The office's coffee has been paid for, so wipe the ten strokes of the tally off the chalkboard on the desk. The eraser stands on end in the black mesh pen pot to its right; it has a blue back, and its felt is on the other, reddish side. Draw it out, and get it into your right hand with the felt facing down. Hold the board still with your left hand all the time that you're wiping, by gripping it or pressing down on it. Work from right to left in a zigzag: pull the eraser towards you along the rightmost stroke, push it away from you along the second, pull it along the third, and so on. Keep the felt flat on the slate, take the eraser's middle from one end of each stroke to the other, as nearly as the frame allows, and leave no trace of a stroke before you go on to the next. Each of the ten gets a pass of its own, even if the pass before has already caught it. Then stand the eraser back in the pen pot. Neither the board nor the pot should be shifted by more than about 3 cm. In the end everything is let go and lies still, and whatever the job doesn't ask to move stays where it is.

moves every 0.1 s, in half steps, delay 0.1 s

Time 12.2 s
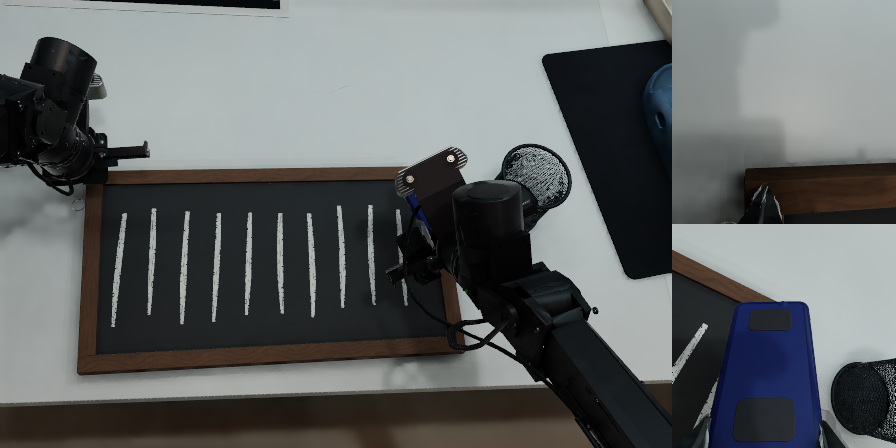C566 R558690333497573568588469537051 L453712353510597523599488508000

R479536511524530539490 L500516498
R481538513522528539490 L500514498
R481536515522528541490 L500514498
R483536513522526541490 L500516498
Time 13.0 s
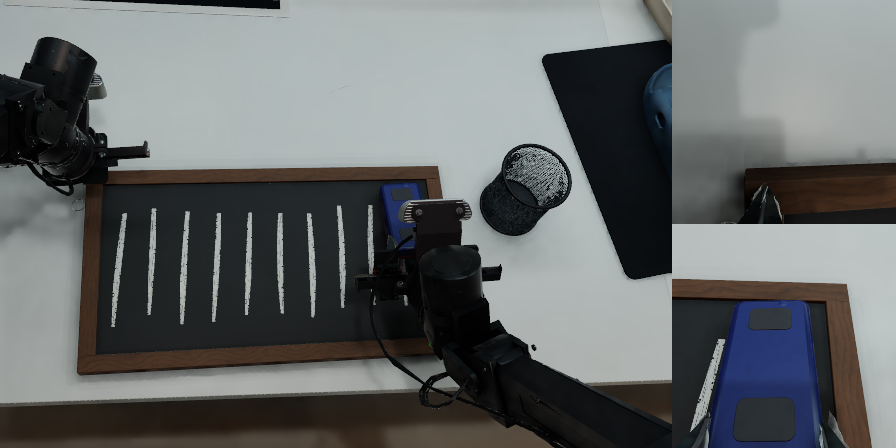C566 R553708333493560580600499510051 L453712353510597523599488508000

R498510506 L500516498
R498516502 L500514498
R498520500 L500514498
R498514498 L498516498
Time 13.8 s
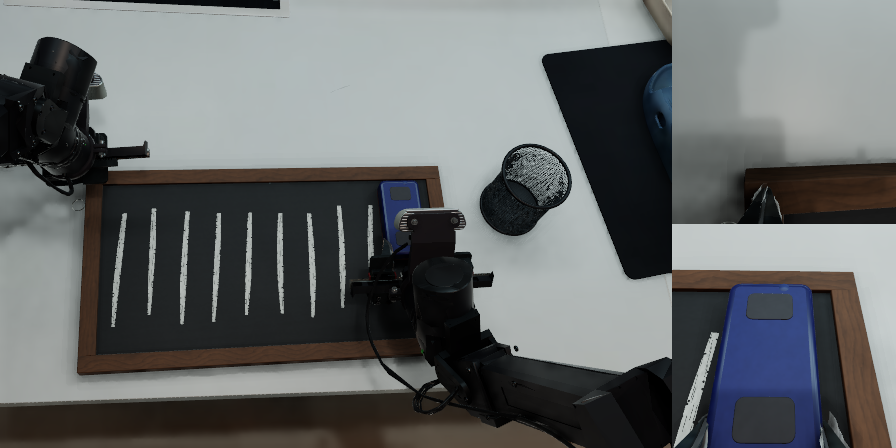C566 R553712334493557582600500509052 L453712353510597523599488508000

R498506498498500502505 L500516498
R498498504 L500514498
R495484514 L500514498
R495484514 L500516498
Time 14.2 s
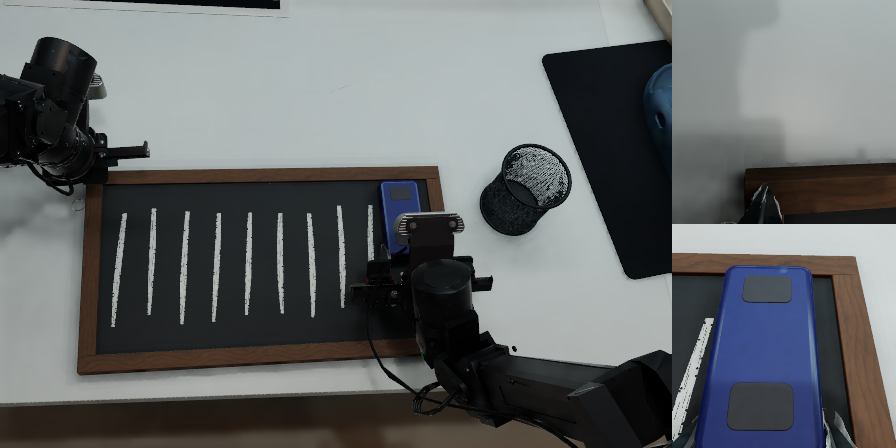C566 R553714333493559580600499509057 L453712353510597523599488508000

R496490508 L500516498
R496494506 L500516498
R496492506 L500516498
R496492506 L500514498
R496492506 L498516498
R496492506 L498516498
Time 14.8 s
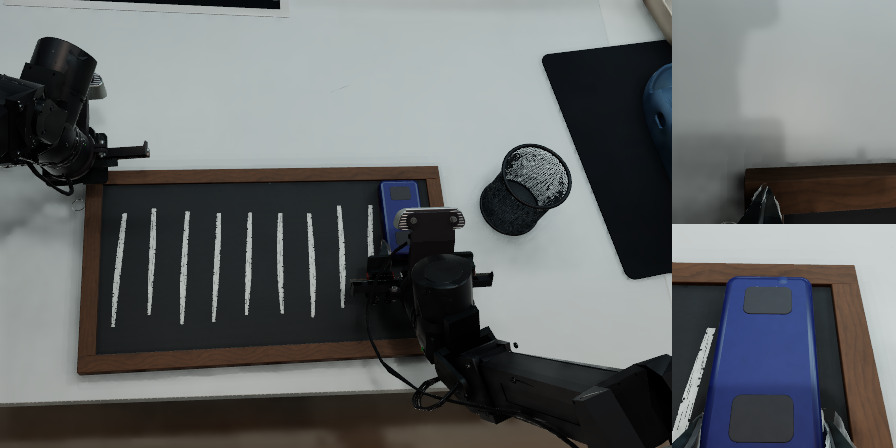C566 R553713334493559580600500509057 L453712353510597523599488508000

R498494504 L500516498
R498496502 L500514498
R498496502 L500516498
L500516496
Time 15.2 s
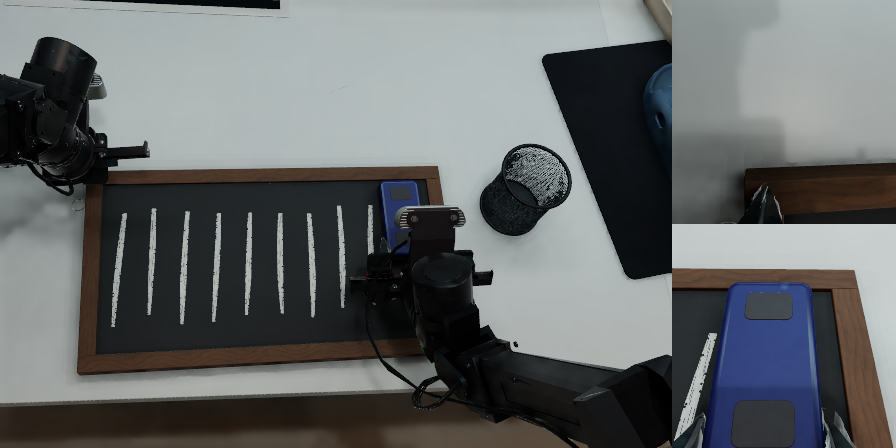C566 R553713335493558581600500508057 L453712353510597523599488508000

L500514498
L500514498
L500516498
R500500500500500500460 L500516498
R500500500500500500460 L500516498
R500500500500500500460 L498516498
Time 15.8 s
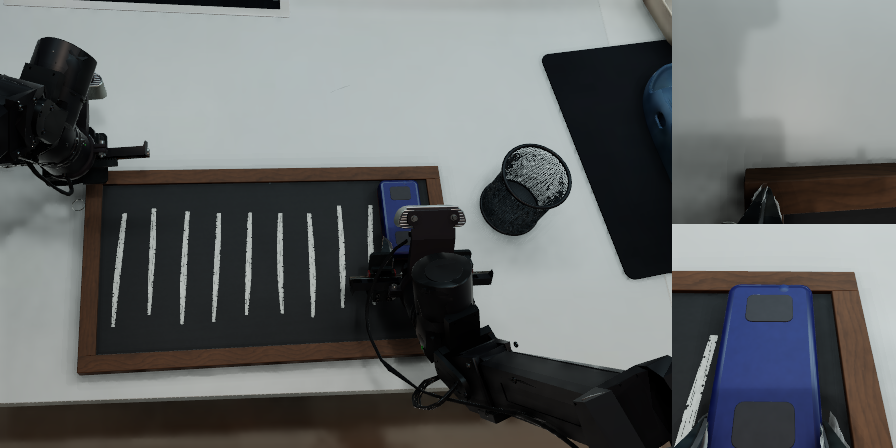C566 R553712335493558581600500508052 L453712353510597523599488508000

R500500500500500500460 L498514498
R500500500500500500460 L500514498
R500502504 L500516498
R498506508 L500516496
R499506482 L500516498
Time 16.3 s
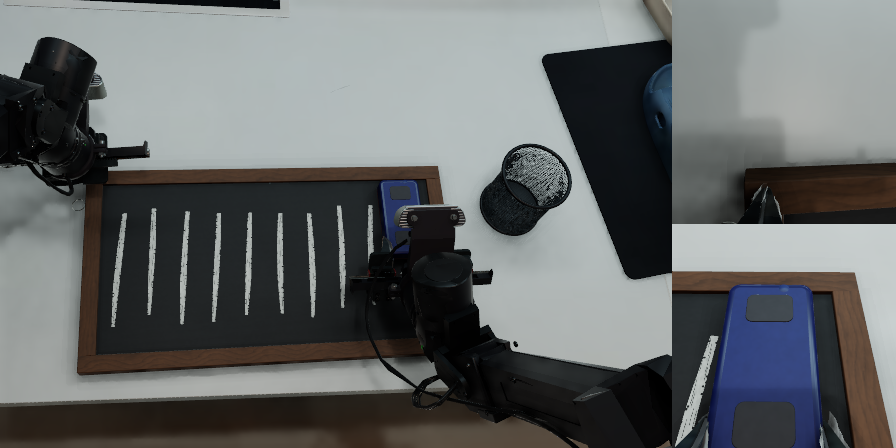C566 R553712335493558581600500508052 L453712353510597523599488508000

R503506450 L500514498
R504506430 L500516498
R508508428 L500516498
R510508428 L500514498
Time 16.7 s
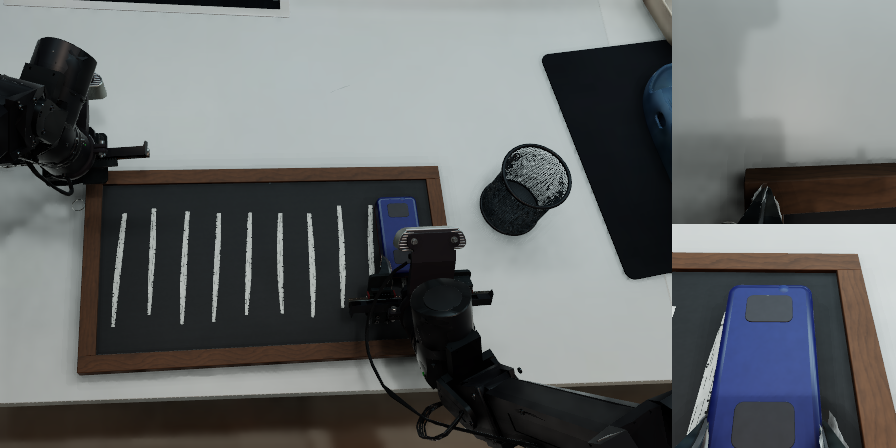C566 R552712327491557582599501510051 L453712353510597523599488508000

R510508430 L498514498
R512508429496504496490 L498516498
R514510429496504496490 L500516498
R495512452496504496490 L500514498
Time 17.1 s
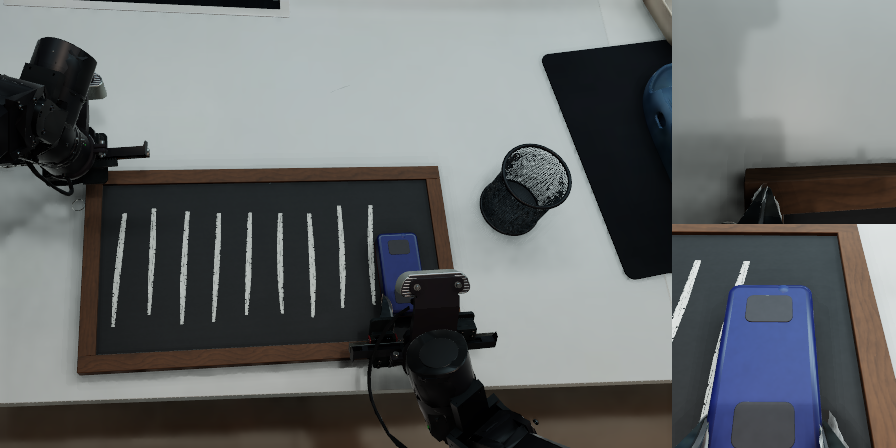C566 R552712314490556582599502511051 L453712353510597523599488508000

R475514476496506494490 L500514498
R458506492498506498490 L500516498
R450506491 L500516498
R473506520 L500516498
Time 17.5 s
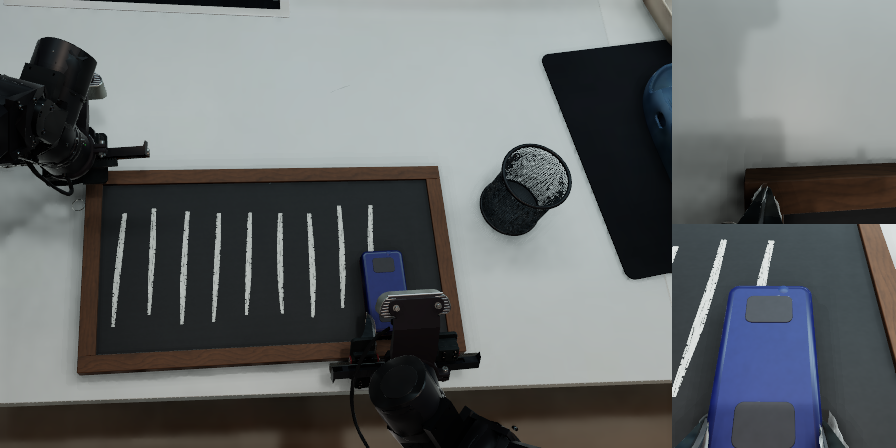C566 R545712310492557582600501510051 L453712353510597523599488508000

R495506550 L500516498
R502504564 L498516498
R498504564 L500514498
R498504564498496496490 L500514498
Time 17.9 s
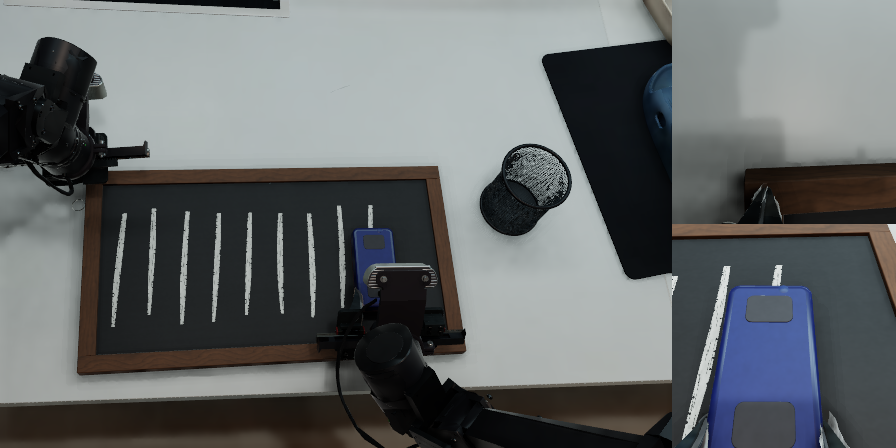C566 R543712319494557582600502506051 L453712353510597523599488508000

R498504566500496496490 L500516496
R500504566 L500516496
R502504566 L500516498
R482504537 L498516498
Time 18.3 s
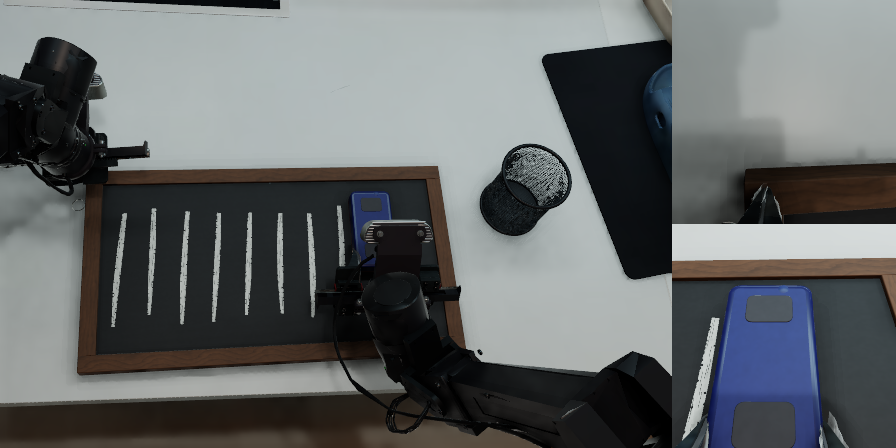C566 R543712332493557582600501507051 L453712353510597523599488508000

R461504510 L498516498
R450506495 L500514498
R454506493 L500516496
R478506469 L500516496
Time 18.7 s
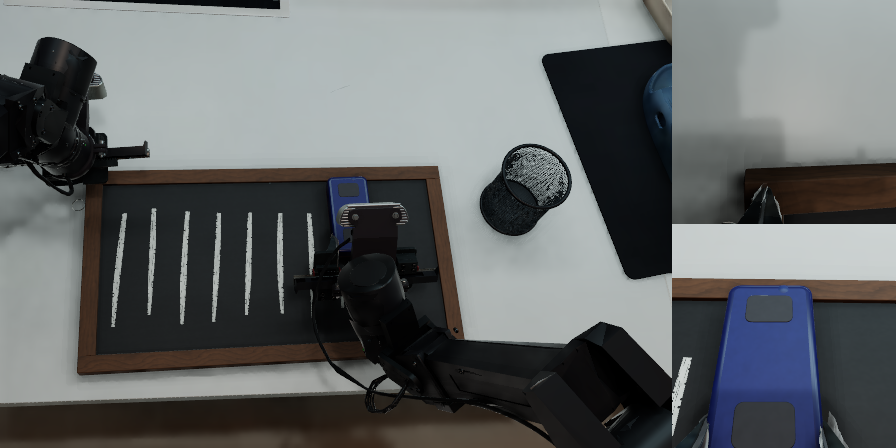C566 R535712335491557582599501510051 L453712353510597523599488508000

R501506444 L500516498
R514508431496504496490 L500514498
R514508431496504496490 L498514498
R512508431 L498516498
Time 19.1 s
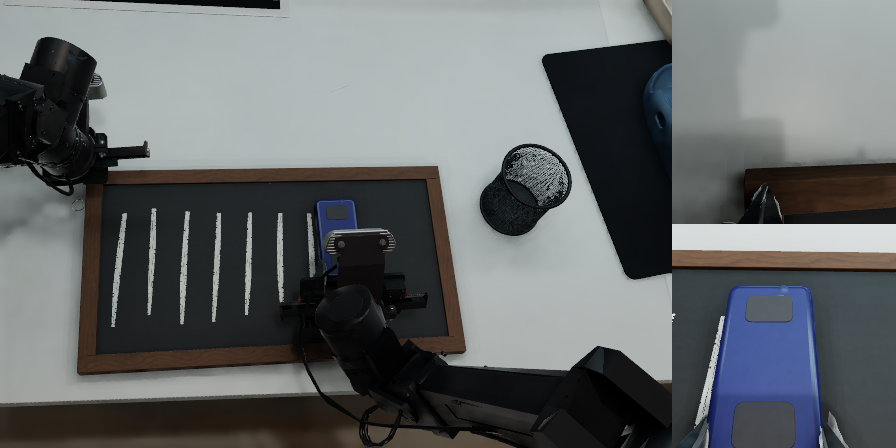C566 R532712325491557582599501511051 L453712353510597523599488508000

R514506431 L500516496
R514506429498504496490 L500514496
R514508429498506496490 L500516498
R485506455500506496490 L500516498
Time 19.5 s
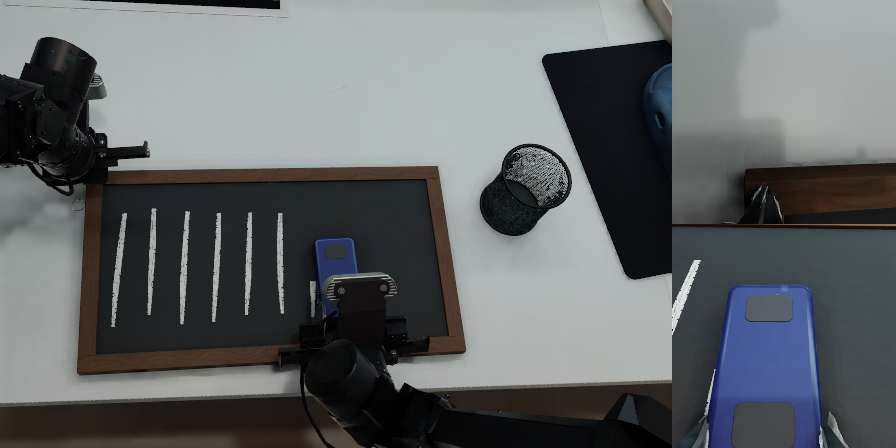C566 R532712312490558581599502511051 L453712353510597523599488508000

R457506479500506496490 L500516498
R452506491 L498516498
R479506521 L498514498
R505506550500504494490 L500516496
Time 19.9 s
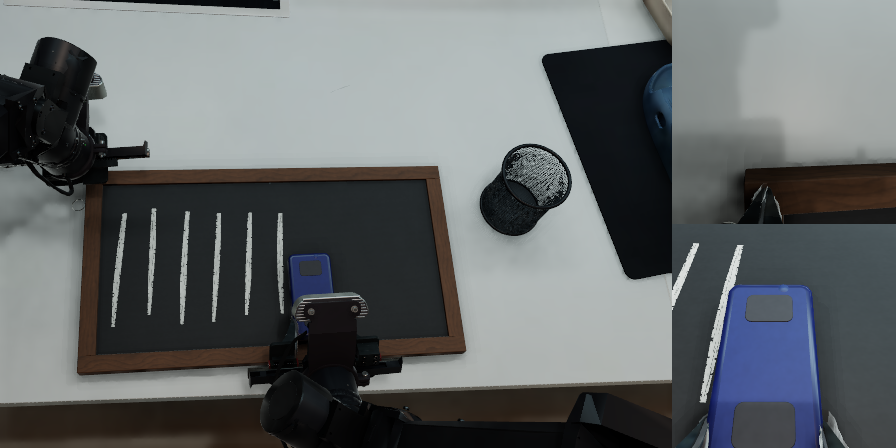C566 R524712308491557581599502510051 L453712353510597523599488508000

R508504567 L500516496
R502504566498498494490 L500514498
R498504566498496496490 L498514498
R498504566500496496490 L500516496
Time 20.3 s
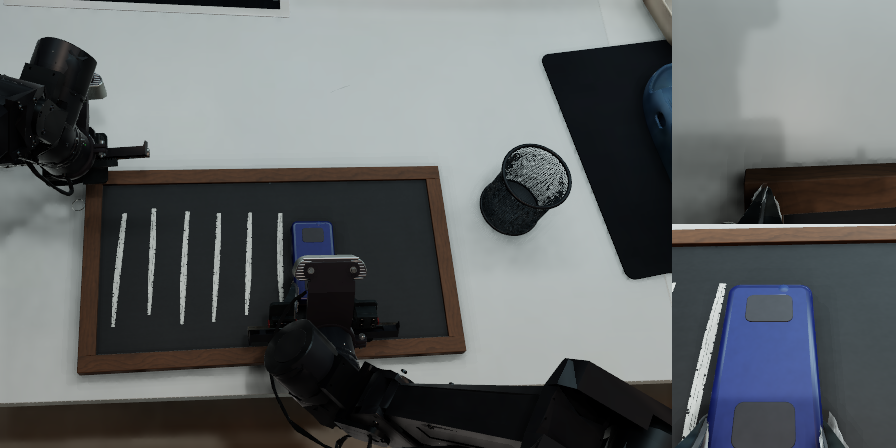C566 R524712320493557582600502507051 L453712353510597523599488508000

R498504566 L500516496
R496504566 L500516498
R480504539 L498516498
R461504512 L498516498
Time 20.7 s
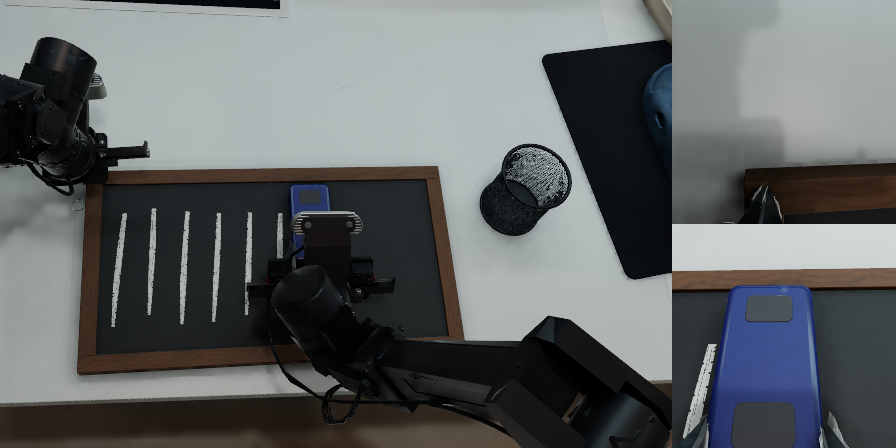C566 R523713333493557582600502507051 L453712353510597523599488508000

R452504495 L500516496
R458506494 L500516496
R484506469498504494490 L500514498
R503506446498504494490 L498516498
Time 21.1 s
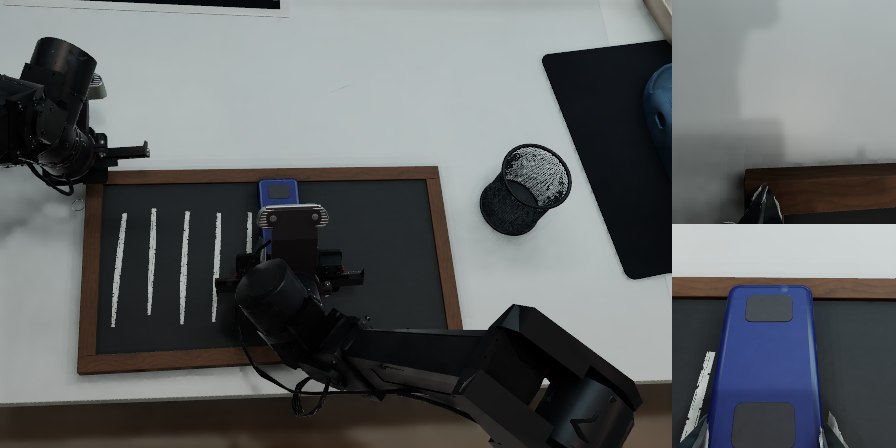C566 R513713332490557581599502510051 L453712353510597523599488508000

R512506431498504496490 L498516496
R514506431 L500516496
R516508429 L500516498
R516508431498504496490 L500516498
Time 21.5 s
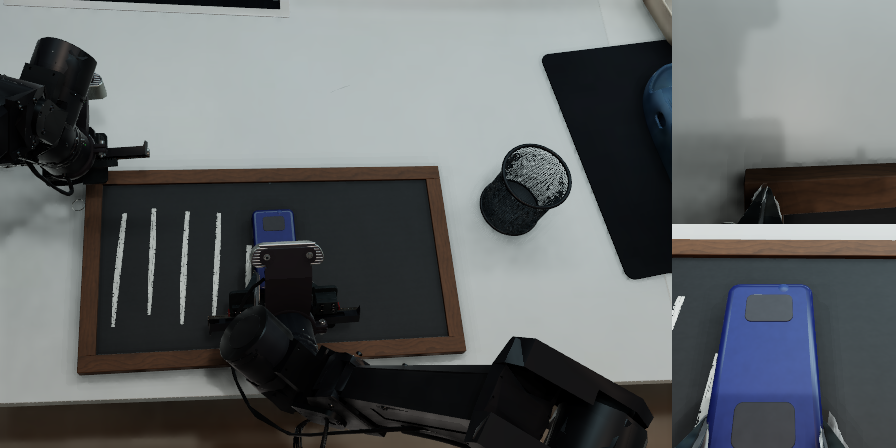C566 R512713320490557581599502510051 L453712353510597523599488508000

R517506457498504494490 L500516496
R518506463500504494490 L500514496
R518506463500504494490 L500516498
R516506459500502494490 L498516498
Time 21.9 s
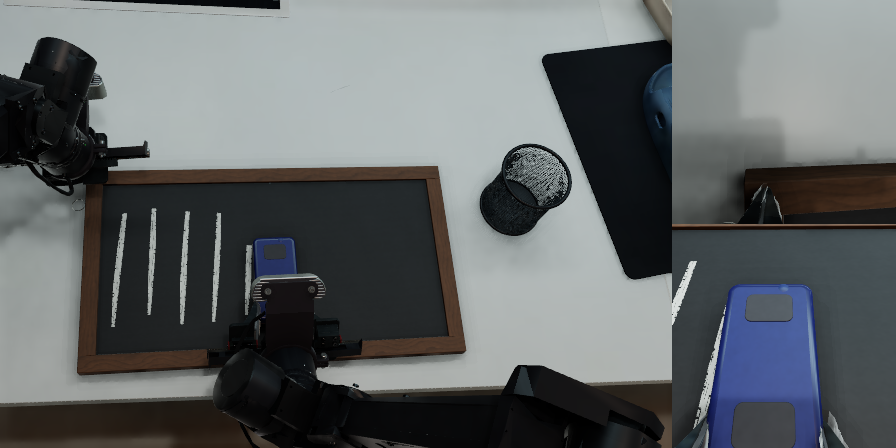C566 R513713312491557581600502510051 L453712353510597523599488508000

R516506471498502494490 L498516498
R507506484498502494490 L500516496
R500504494500502494490 L500514496
R496502496500502494490 L500516498
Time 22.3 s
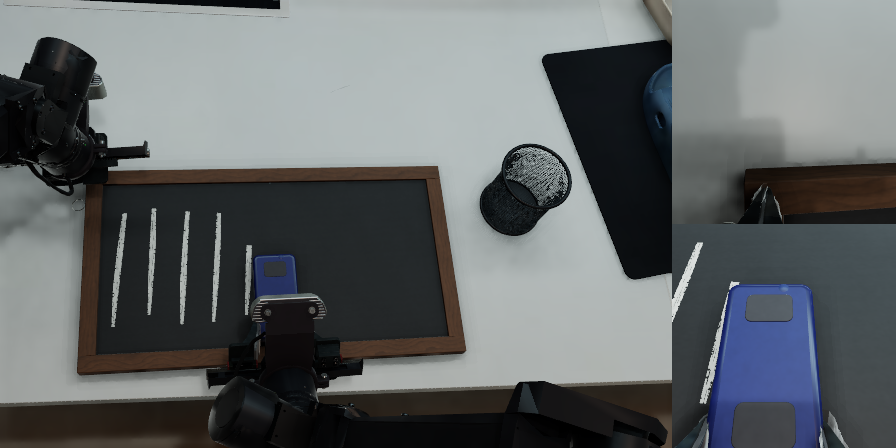C566 R513713307491558581600502509051 L453712353510597523599488508000

R494502498 L498516498
R494502498 L500514498
R494500500 L500516496
R498500500502502494490 L500516496
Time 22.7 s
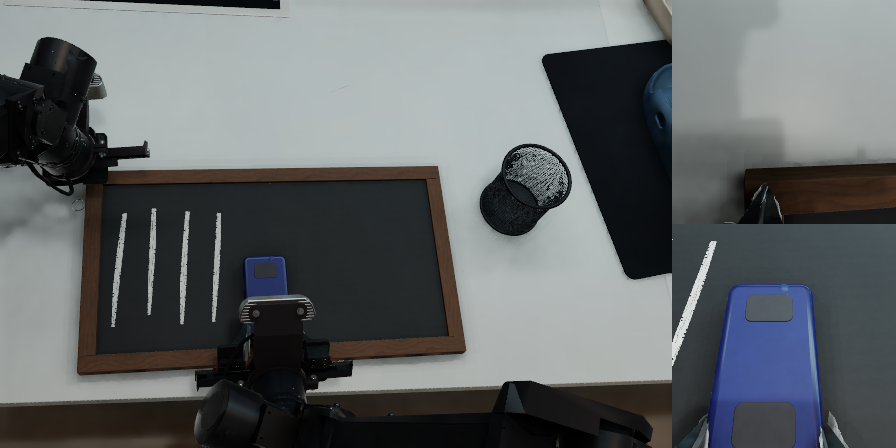C566 R510712306491558581600502510051 L453712353510597523599488508000

R504502500502502494490 L498516498
R510502501502502494490 L498516498
R510502503502502494490 L500516496
R510502503502502494490 L500516496
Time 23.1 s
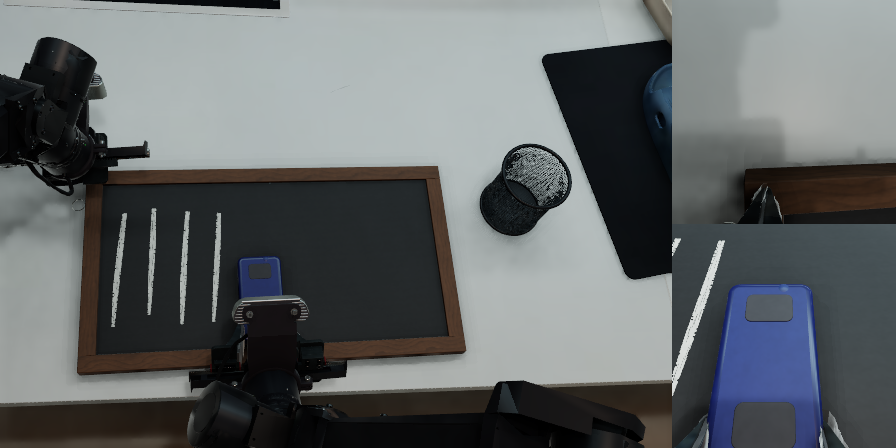C566 R508712306491558581600502510051 L453712353510597523599488508000

R512502503502502494490 L500514498
R510500501 L500516498
R508500500 L500516496
R504500500 L500516496
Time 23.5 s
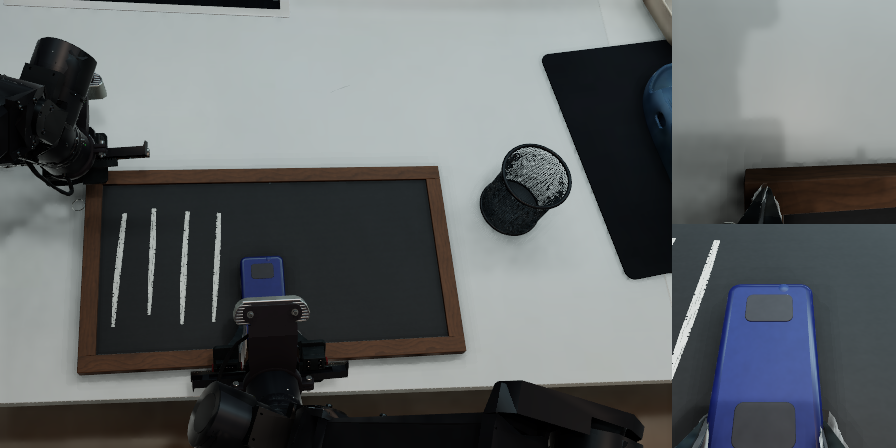C566 R509712306492558581600501509051 L453712353510597523599488508000

L498514498
L498516498
L498516496
L500516496
R478502499 L500516498
R454506495 L500514498
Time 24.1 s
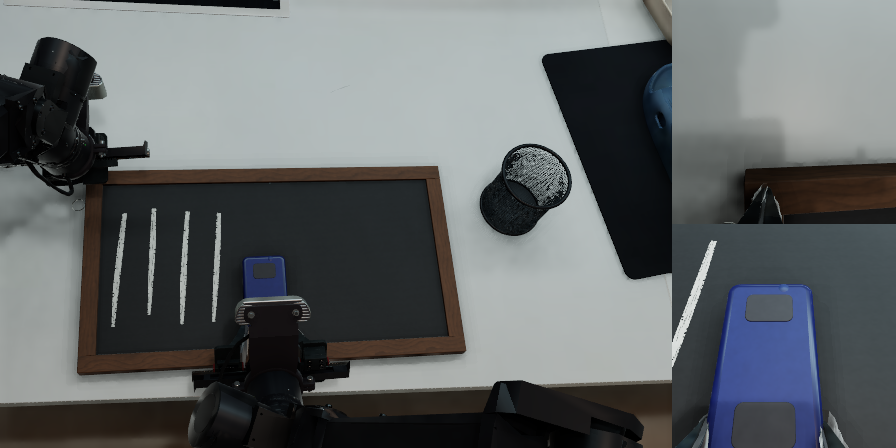C566 R509712306493557582600500509051 L453712353510597523599488508000

R463506522 L500516496
R485504547 L500516496
R498504566 L498516498
R492504566 L498516498
